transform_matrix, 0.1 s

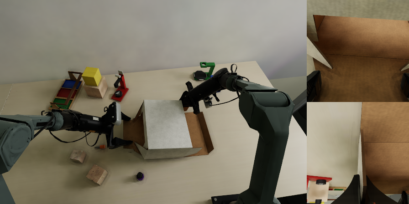R 425 -185 71, -1 70 -72, -100 -1 0, 2. L 325 40 70, 5 -79 -61, -100 -5 -1, 99. Camera 4 -34 723, 57 -5 -82, -9 -100 0
right matrix: 0.007 -1.000 -0.007 0.425 -0.715 -0.010 0.699 -0.185 -0.699 0.000 -0.715 0.071; gripper: 0.002
left matrix: 0.024 -0.998 0.050 0.325 -0.608 -0.054 -0.792 0.040 0.793 -0.011 -0.609 0.070; gripper: 0.099

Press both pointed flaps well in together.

right matrix: 0.007 -1.000 -0.007 0.425 -0.715 -0.009 0.699 -0.185 -0.699 0.000 -0.716 0.071; gripper: 0.000
left matrix: 0.022 -0.999 0.049 0.326 -0.611 -0.052 -0.790 0.030 0.792 -0.013 -0.611 0.068; gripper: 0.100
